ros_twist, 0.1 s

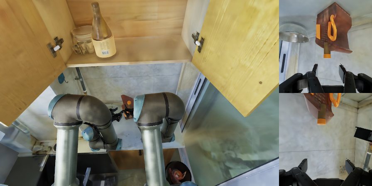R 583 49 349, 92 39 -3, -39 92 -3, 87. L 573 141 276, 78 -55 -29, 58 82 0, 52. Camera -50 -8 1123, 69 -2 -73, -5 -100 -3

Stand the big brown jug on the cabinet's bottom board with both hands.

right_twist: {linear: {x: 0.018, y: 0.002, z: -0.056}, angular: {x: 0.00, y: 0.00, z: 0.00}}
right_gripper: {position: 0.087}
left_twist: {linear: {x: 0.012, y: 0.001, z: -0.054}, angular: {x: 0.02, y: 0.04, z: -0.01}}
left_gripper: {position: 0.052}
